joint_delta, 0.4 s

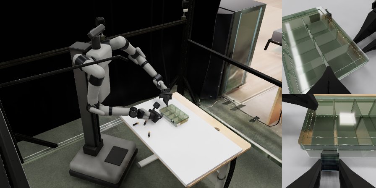R joints 16 14 -23 -105 -14 17 -36, 449 51 22, 49 74 -46, 83 -55 0, 25. L joints -19 51 -43 -84 30 -10 -36, 476 150 60, 40 -77 -49, -89 -46 -1, 0. Camera 839 -1451 1282, -28 78 -56, 94 34 0

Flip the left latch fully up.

R377489391455428860487489 L499502495498498509502500
